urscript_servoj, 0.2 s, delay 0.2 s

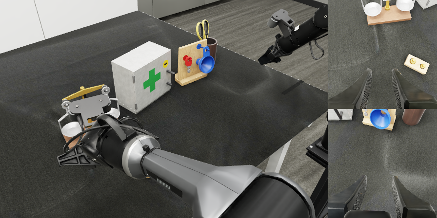R joints -8 58 -42 19 38 -31, 290 -337 199, 64 9 -77, 13 -99 0, 39. L joints 9 61 -39 -24 36 37, 288 295 199, 61 -19 -77, -29 -96 0, 29. Camera -143 470 685, 59 -50 -64, -65 -76 -1
servoj([-0.1419, 1.0115, -0.7381, 0.3372, 0.6711, -0.5335]) # right
rq_move(161) # right
servoj([0.1537, 1.0620, -0.6801, -0.4170, 0.6215, 0.6386]) # left
rq_move(185) # left

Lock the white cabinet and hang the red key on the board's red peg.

halt
